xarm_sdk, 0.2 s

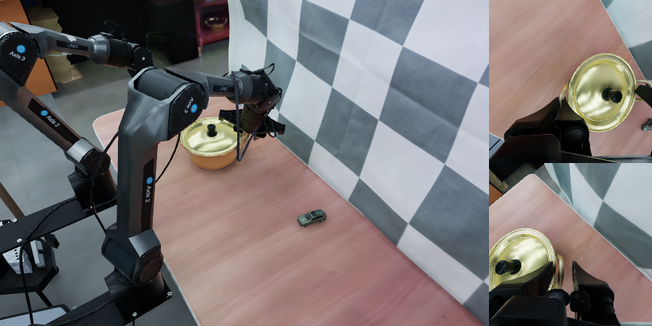R 385 73 88, 18 47 -87, 76 -63 -19, 33. L 232 200 89, 29 -5 -95, 71 -65 25, 6. Camera -15 -541 645, 40 63 -67, 85 -53 0
right.set_servo_cartesian([385.1, 73.2, 87.7, -167.9, -27.7, 44.6])
right.set_gripper_position(311)
left.set_servo_cartesian([231.9, 200.2, 88.5, 165.1, -9.0, 49.8])
left.set_gripper_position(54)

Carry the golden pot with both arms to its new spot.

right.set_servo_cartesian([386.4, 74.4, 87.8, -168.2, -28.0, 44.6])
right.set_gripper_position(261)
left.set_servo_cartesian([231.8, 200.4, 88.5, 165.1, -9.0, 49.8])
left.set_gripper_position(0)
